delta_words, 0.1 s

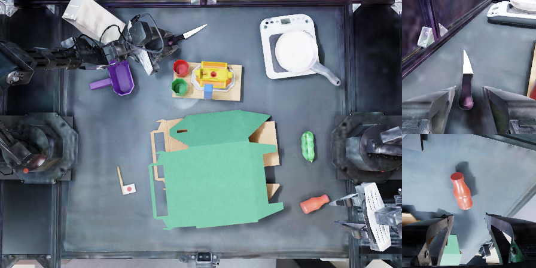R 349 758 -170, -47 88 -10, 23 1 -97, 42. L -88 834 311, 84 40 37, 41 -1 -91, 33. Camera 852, -1 100 4, 100 1 0

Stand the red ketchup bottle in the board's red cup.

R right 18 down 12 away 9 tipaway 9 ccw 7 tipright 2 open 1 L right 0 tipaway 0 open 1
